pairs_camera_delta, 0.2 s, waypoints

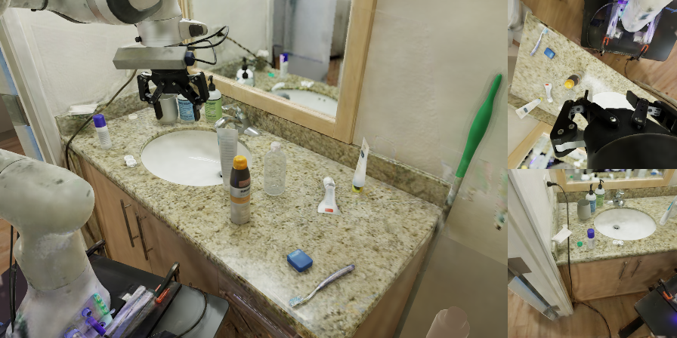R -168 -111 809, 6 83 55, -98 -6 21, 87. Camera 650, 0 -83 -56

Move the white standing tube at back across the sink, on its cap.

position x=+49 y=-1 z=+10 rotation rx=+0.3 ry=-0.8 rz=-1.7
